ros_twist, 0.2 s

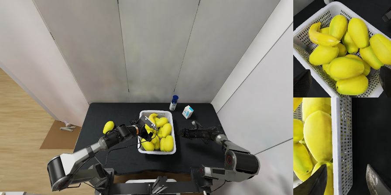R 245 -206 131, 31 63 -72, -4 -74 -67, 46. L 220 44 276, 46 -50 -74, -74 -68 0, 88. Camera -125 70 977, 64 -3 -76, -2 -100 3

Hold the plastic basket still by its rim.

right_twist: {linear: {x: 0.013, y: 0.037, z: -0.040}, angular: {x: 0.51, y: -0.05, z: -0.05}}
right_gripper: {position: 0.046}
left_twist: {linear: {x: -0.018, y: -0.074, z: -0.053}, angular: {x: -0.05, y: 0.51, z: 0.18}}
left_gripper: {position: 0.087}
